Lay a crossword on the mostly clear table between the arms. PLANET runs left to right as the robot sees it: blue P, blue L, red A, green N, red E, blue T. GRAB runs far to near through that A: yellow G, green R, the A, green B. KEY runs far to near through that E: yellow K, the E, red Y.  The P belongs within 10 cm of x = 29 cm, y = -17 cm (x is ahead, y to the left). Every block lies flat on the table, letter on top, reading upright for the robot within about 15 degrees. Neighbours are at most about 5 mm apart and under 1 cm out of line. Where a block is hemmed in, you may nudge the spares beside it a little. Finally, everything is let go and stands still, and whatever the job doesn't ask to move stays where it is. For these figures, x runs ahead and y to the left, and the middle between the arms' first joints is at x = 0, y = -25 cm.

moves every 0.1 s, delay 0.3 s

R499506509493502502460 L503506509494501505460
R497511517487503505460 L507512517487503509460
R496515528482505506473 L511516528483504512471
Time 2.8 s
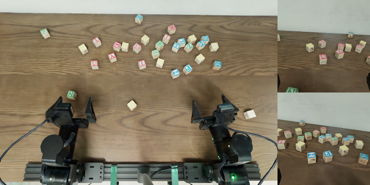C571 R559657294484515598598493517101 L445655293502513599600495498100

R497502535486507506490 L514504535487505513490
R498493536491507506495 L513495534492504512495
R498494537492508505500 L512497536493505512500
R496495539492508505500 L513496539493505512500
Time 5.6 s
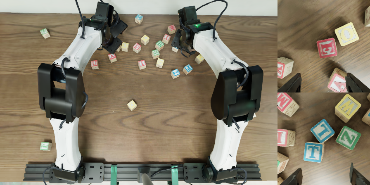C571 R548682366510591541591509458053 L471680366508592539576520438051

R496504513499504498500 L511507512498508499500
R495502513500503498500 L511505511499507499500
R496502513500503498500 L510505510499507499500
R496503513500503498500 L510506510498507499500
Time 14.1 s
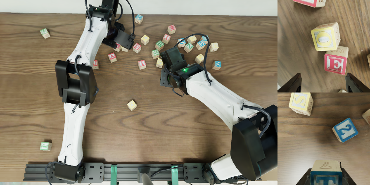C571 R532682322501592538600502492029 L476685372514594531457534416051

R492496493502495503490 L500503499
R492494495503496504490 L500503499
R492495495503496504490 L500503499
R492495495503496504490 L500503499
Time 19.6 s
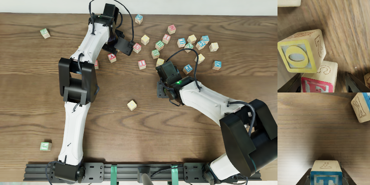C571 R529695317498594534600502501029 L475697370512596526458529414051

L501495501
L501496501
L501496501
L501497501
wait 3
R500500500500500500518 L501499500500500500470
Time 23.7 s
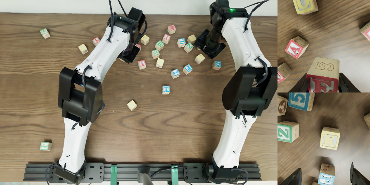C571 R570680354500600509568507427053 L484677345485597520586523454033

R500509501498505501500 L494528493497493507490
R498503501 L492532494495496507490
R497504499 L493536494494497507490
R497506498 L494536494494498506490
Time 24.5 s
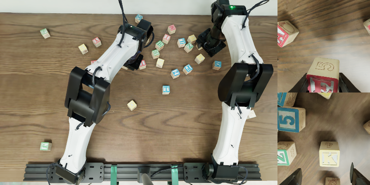C571 R573685358500600506559505419053 L485684341476596515589528464032

R498502499 L495534494495499506490
R498502499 L495531494495499505490
R498501499 L494529494495499505490
L495527494496499505490
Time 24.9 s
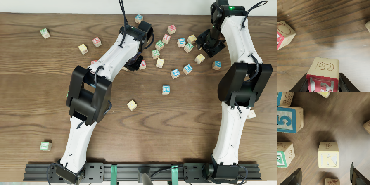C571 R573686357500600505558504419053 L485687341475596514589528464032

L495524494496499505490
L495524494496499505490
L495524494496499505490
L495524494496499505490
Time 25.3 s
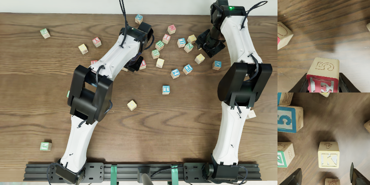C571 R573686357499600505558504419053 L485688341475596513589529464032

L495520494497500504490
L497512496498500503490
L499503498
hold
hold
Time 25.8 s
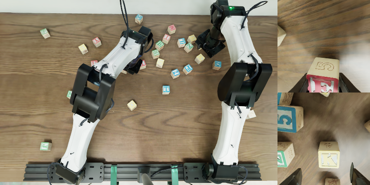C571 R573686357499600505558504419053 L483694339471595510588531464032

hold
hold
hold
hold
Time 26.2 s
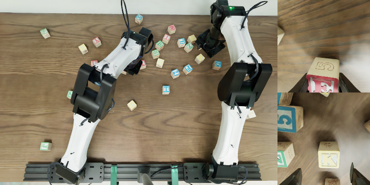C571 R573686357499600504558504419053 L484694339470595510588531464032

hold
L501499501500500500522
L501499501501500500522
L501499501501500499514
hold
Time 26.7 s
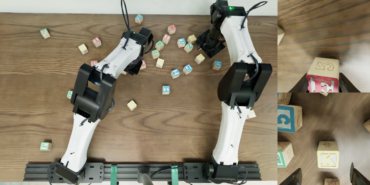C571 R573686357499600504558504419053 L484694339470595510588531464039

hold
hold
L500492500
L500484500502500499500
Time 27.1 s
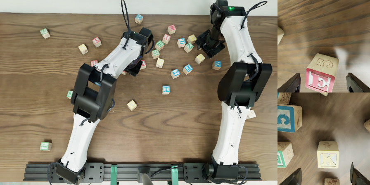C571 R573686357499600504558504419053 L484694339470595510588531463053

L501476501504500498500
L501469502505500497500
L501470502502505494500
L501474502499511491500
L501481502496516488500
L500486501494519487500
L498488501493520486500
L499488501494521485500
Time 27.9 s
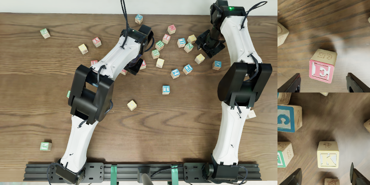C571 R573686357499600504558504419053 L485690339476596511586527457053

L502487501495521484500
L503486501496522484500
L503486502498539489500
L503486502500557493500
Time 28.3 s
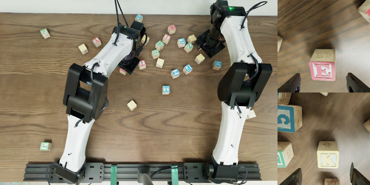C571 R573686357499600504558504419053 L484690339488599505580513441053

L503485502501571496500
L502485501502577498500
L500485502502580499500
L500485502503582499500
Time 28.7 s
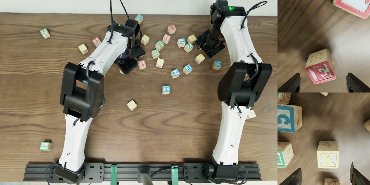C571 R573686357499600504559504419053 L485691339496600503547504412053

L500492503501560498500
L500497502500537498500
L500500503500519497500
L501503503500510497500
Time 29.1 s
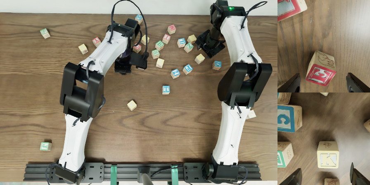C571 R573686357499600504559504419053 L485691339497600503476502403053

L500506502499505497500
L500509501498503497500
L499512500497502498500
L499512499497502498500
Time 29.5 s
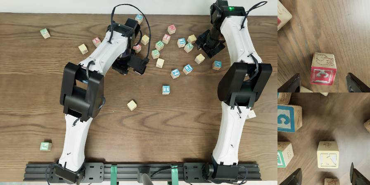C571 R573686357499600504559504419053 L486691339498600504462503408053

L499512499497501498500
L499511499498501497500
L499510499498501497500
L498509497497501498500
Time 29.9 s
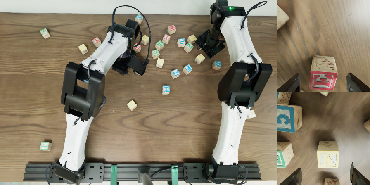C571 R573686357499600504559504419053 L486693339498600503461501408053

L498508497497501498500
L498508497497501498500
L498508497497501498500
L498508497497501498500
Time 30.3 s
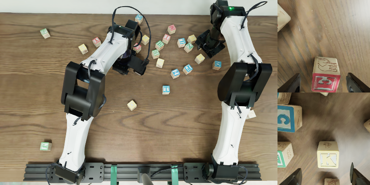C571 R573686357499600504559504419053 L486693339498600503461502408053

L498507497497501498500
L499504498
hold
hold
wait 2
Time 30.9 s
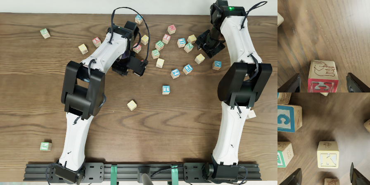C571 R573686357499600504559504419053 L485695339500600501460500408053

hold
L499500500500500500468
L499500500500500500468
L499500500500500500484
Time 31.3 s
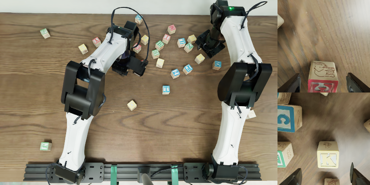C571 R573686357499600504559504419053 L486695339500600500460500408053

L500500500500500500492
L500500500500500500492
L499500500500500500492
L500484501502500499490
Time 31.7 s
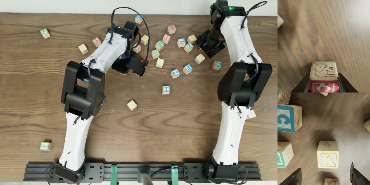C571 R573686357499600504559504419053 L486695338500600500460500408029

L500470501505500498490
L500454502508500497490
L501438503511500496490
L511440498510495496490
L520451492507491497490
